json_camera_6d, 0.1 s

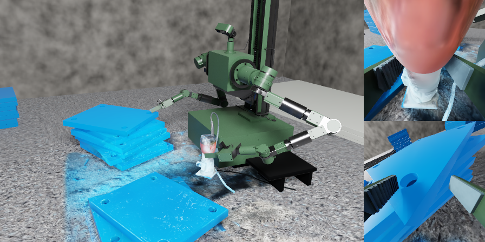R -215 -74 2307, -87 46 -18, -21 -3 98, 86. L 145 166 1661, -85 11 52, 47 -29 83, 64. Camera 965, 0 -94 -34
{"right": {"position": [-0.215, -0.074, 2.307], "rotation": [-0.441, -0.889, -0.121, -0.215, -0.027, 0.976], "gripper": 0.086}, "left": {"position": [0.145, 0.166, 1.661], "rotation": [-0.243, -0.951, -0.193, 0.469, -0.289, 0.835], "gripper": 0.064}}

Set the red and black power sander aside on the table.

{"right": {"position": [-0.216, -0.075, 2.307], "rotation": [-0.440, -0.890, -0.121, -0.215, -0.026, 0.976], "gripper": 0.086}, "left": {"position": [0.152, 0.167, 1.651], "rotation": [-0.237, -0.949, -0.207, 0.439, -0.294, 0.849], "gripper": 0.023}}
